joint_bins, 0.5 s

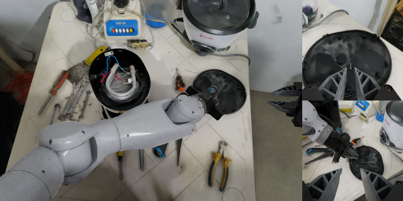R joints -4 -4 -16 -91 53 6 54, 403 -310 265, 31 63 -71, 89 -45 -1, 28. L joints 49 -92 -8 -55 -58 19 21, 477 -195 54, 57 -48 -67, -64 -77 0, 12. Camera 102 -21 909, 37 4 -93, 12 -99 0

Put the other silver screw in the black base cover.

128 128 128 128 128 128 128 85 154 176 118 50 124 140 156 35
